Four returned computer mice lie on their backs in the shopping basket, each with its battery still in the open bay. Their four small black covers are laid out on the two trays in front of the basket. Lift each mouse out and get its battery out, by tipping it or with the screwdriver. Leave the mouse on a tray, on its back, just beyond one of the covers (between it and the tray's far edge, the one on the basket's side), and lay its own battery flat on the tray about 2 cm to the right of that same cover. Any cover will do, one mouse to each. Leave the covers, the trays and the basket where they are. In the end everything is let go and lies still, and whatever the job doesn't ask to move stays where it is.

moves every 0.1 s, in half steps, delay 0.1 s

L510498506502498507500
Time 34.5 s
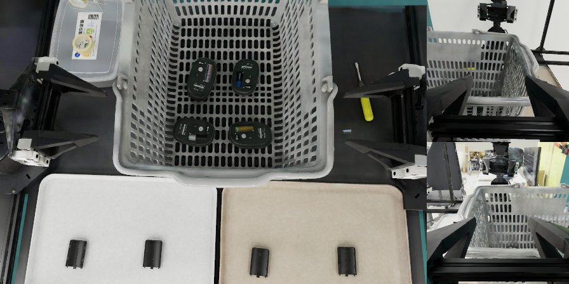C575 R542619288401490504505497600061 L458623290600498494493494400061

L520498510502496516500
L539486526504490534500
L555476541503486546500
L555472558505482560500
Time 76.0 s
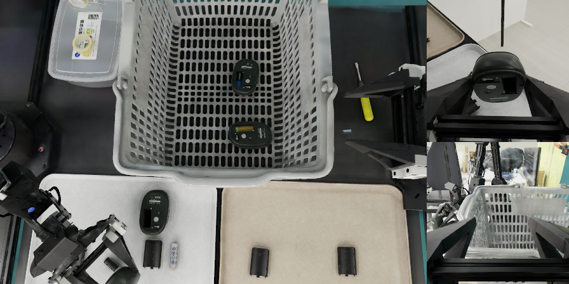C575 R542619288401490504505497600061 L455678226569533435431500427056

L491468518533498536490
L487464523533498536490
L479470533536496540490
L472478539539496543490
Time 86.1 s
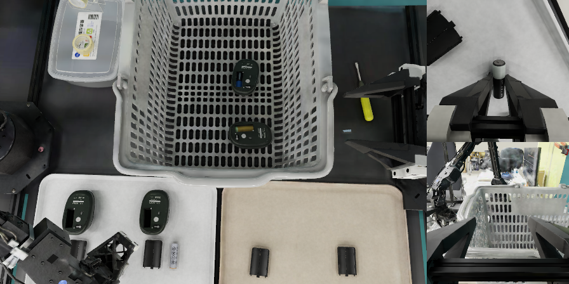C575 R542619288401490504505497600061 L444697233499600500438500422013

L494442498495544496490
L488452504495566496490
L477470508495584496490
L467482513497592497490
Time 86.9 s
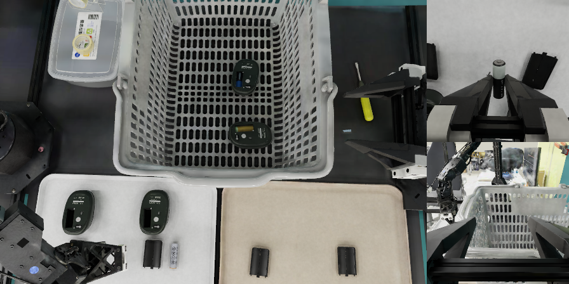C575 R542619288401490504505497600061 L437690239500600499400499494013

L488532498498522499490
L491536496500510500490
L493528497
L493518497
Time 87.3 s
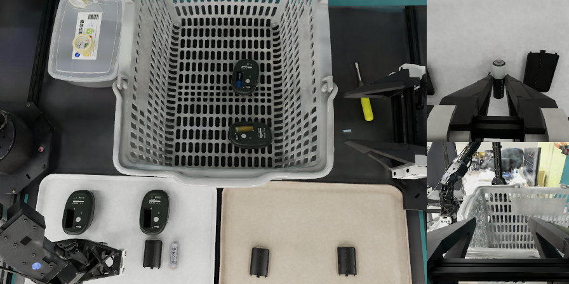C575 R542619288401490504505497600061 L436696239500600498400500506013

L493510497
L493504497
L493502497
L493502497
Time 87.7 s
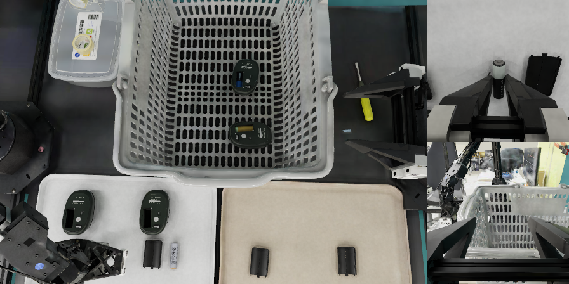C575 R542619288401490504505497600061 L436697239500600498400500507013

L493502497
L494504500
hold
hold
hold
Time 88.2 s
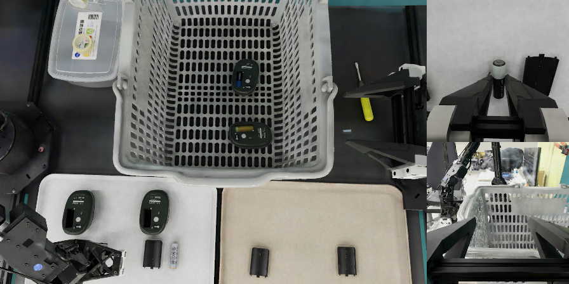C575 R542619288401490504505497600061 L435697239500600498400500508013

hold
R489500506499502491500 L500500500500500500514
R478498513498504482500 L501498498498500499514
R457494533497510464500 L501498498498500499511
R444492549494516448500
R445494564492522432500 L502488501
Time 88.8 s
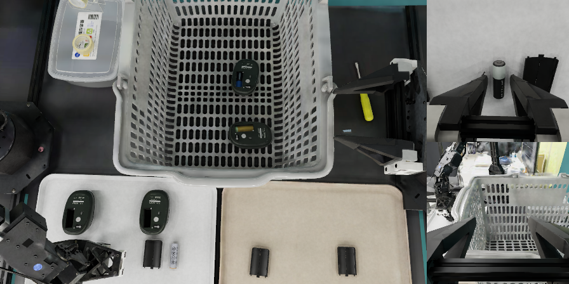C575 R535619292401510509509497600061 L435697239500600498400500508025

R453494572488522425500 L503478499
R463490578487522422500 L508444495
R471488579487520422500 L515414489
R462488588490510421500 L530380477
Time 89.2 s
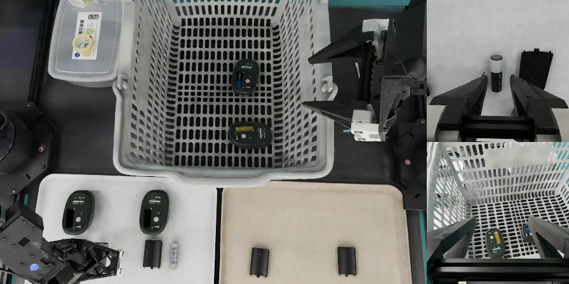C575 R527620303416551518519497598061 L435693240499600499400499508025

R449492598492500420500 L538362474
R444506607490486425500 L542360474
R445520609489476429500 L545362477
R462528597493464441500 L539392483
